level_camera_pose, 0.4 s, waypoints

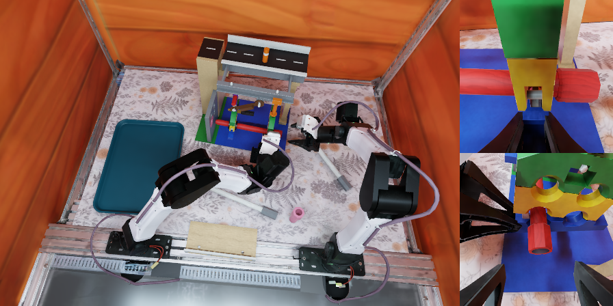R 231 820 511, -80 51 32, 22 -25 94, 56. L 149 862 506, 17 30 94, 98 1 -18, 18. Camera 940, 1 88 47, 100 -2 0
R558705378420551532522475594056 L537715376517530594598501482018

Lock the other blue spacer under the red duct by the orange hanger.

L536712375515542589598501482000
